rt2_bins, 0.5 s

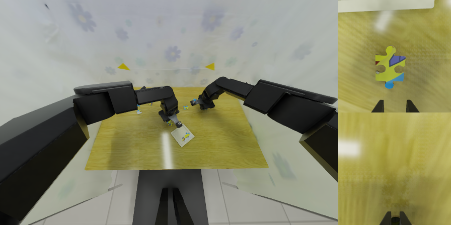R 567 -211 42, 0 1 -100, 98 22 1, 6. L 477 21 56, 1 1 -100, -56 83 1, 17. Base. Camera 218 25 596, 49 -1 -87, 0 -100 1

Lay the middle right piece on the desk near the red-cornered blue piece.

0 155 111 112 129 125 111 245 102 76 131 127 129 139 210 128 128 128
